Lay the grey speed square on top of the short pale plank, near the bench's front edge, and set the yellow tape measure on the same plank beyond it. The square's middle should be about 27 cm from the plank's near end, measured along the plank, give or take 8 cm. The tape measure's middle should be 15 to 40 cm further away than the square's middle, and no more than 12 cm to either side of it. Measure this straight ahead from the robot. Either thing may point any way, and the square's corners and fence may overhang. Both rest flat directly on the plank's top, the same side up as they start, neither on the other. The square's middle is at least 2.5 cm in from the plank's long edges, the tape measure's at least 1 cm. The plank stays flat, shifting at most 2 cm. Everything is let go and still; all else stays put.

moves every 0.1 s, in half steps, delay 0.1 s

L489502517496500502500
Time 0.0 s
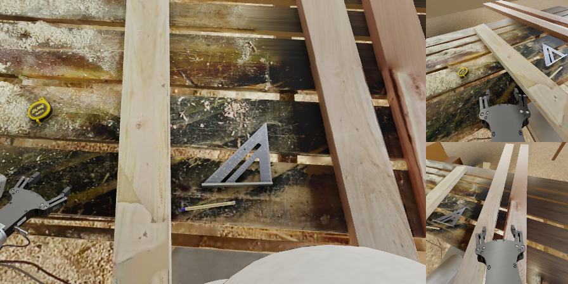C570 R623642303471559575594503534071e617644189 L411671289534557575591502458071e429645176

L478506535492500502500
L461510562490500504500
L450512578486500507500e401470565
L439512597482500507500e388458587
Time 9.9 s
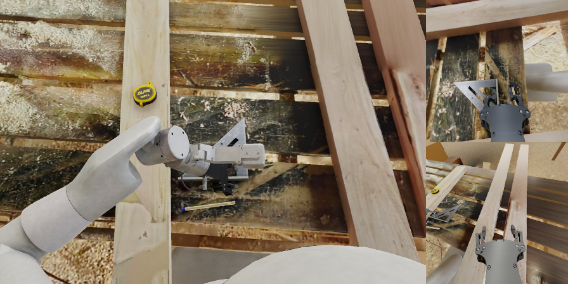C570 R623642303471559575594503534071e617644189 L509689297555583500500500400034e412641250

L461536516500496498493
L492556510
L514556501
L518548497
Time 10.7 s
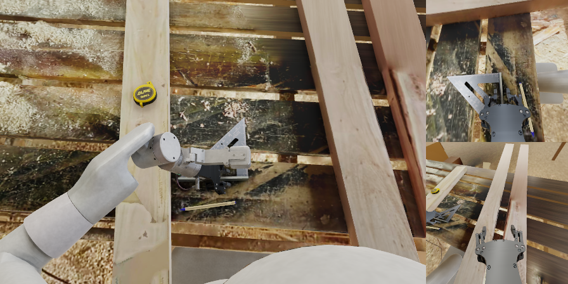C570 R623642303471559575594503534071e617644189 L508702300556583501501500400022e412644246

L498504496500500502484
L500502498500500500495
L498502498500500500495
L498502498500500500495
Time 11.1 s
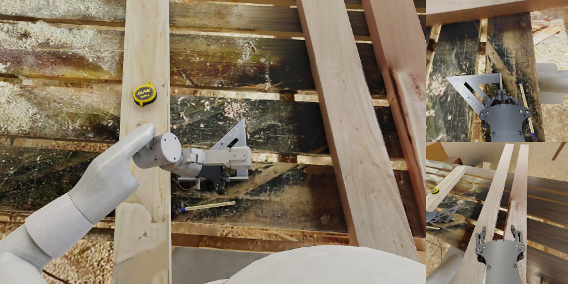C570 R623642303471559575594503534071e617644189 L508703300556583501501500400005e412644246

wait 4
L500486500
L500470500
L502438504
L502416506
L480404497504506500495
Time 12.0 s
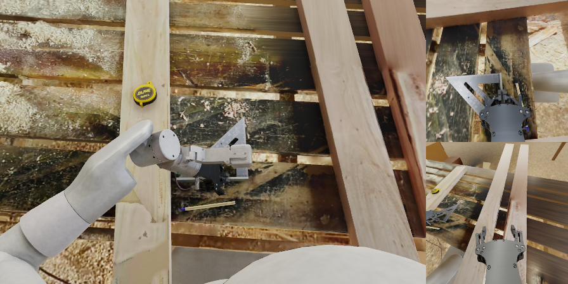C570 R623642303471559575594503534071e617644189 L508694299556583500502498400005e409640247

L455400486504510500495
L417436474504516500495
L390472459504522500495
L373496450500522502495
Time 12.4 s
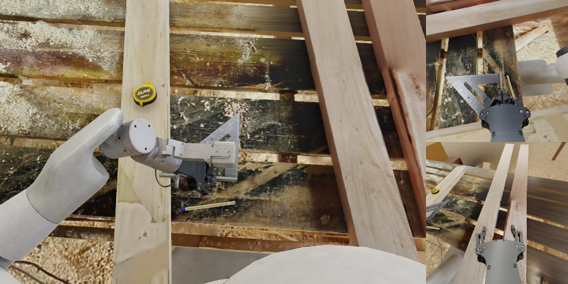C570 R623642303471559575594503534071e617644189 L493681292556582494489500401005e400629242

L375498448500522502495
L375500448500522502495e447392432
L375500446500522502495e459386440
L380504452500520502495
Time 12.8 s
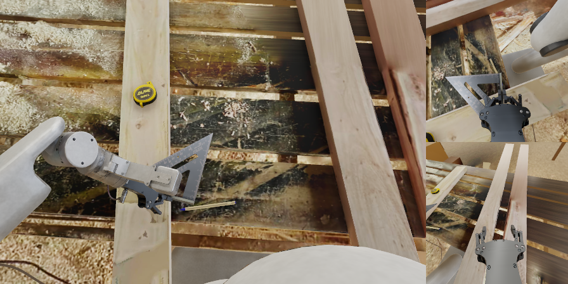C570 R623642303471559575594503534071e617644189 L468680281555582484472500404005e389610229

L390506453500518502495
L422528468500512502495
L449550478498508502495
L479546489
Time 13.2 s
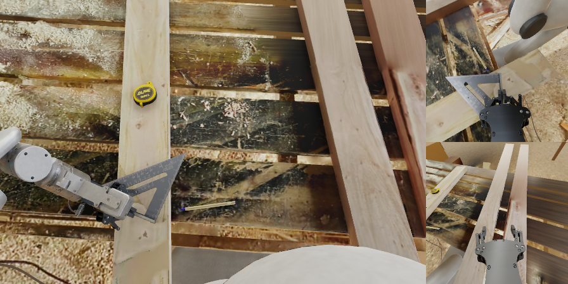C570 R623642303471559575594503534071e617644189 L451686273552583478462500408005e387598223

L496534496
L504520500
L504512500
L502504502502500500521
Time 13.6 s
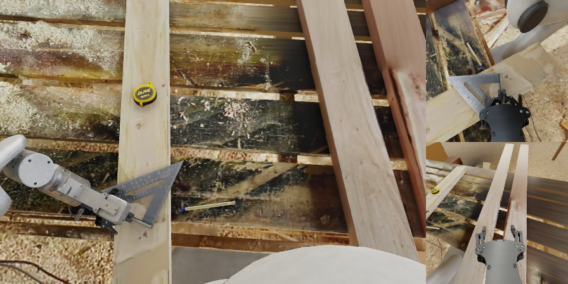C570 R623642303471559575594503534071e617644189 L451691273552583478462499408005e387601224

L502500502502500500521
L502500500500500500517
hold
hold
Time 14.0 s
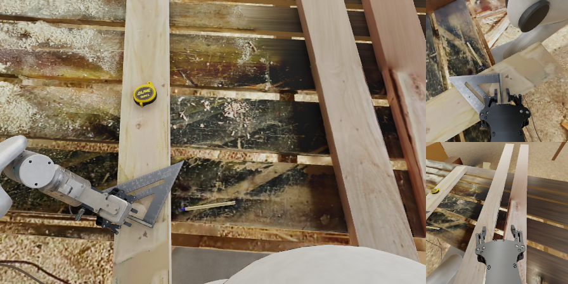C570 R623642303471559575594503534071e617644189 L451691273552583478462500408025e387600223

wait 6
L496482502
L494466504
L486438509502500500510
L482420511502500500510
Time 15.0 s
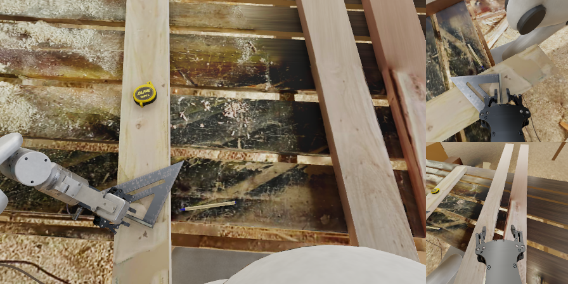C570 R623642303471559575594503534071e617644189 L450685273552582477462499407028e387597222

L471410517504500502525
L465410520504500500520
L465428520502500500530
L469448520502500502520
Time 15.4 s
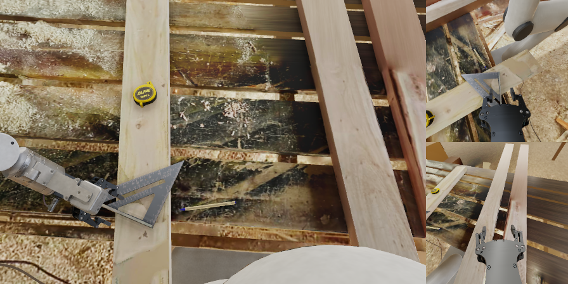C570 R623642303471559575594503534071e617644189 L444668275552582477462499408058e387589220

L485472513502500500512
L494488506e502482500
L498496502e502486502
hold
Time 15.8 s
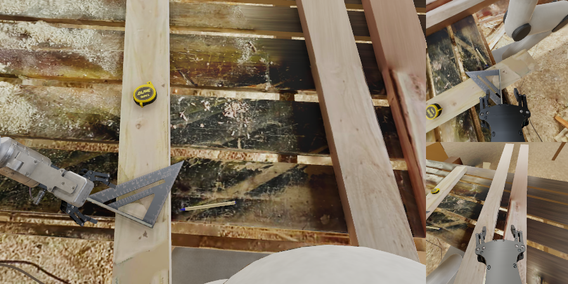C570 R623642303471559575594503534071e617644189 L442665277552583478462499408070e387587219

hold
hold
hold
hold
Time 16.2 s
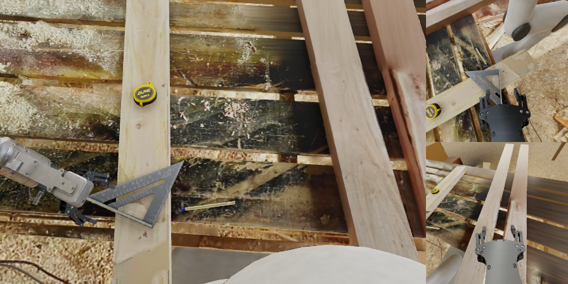C570 R623642303471559575594503534071e617644189 L442665277552583478462500408070e387586219

hold
hold
hold
hold
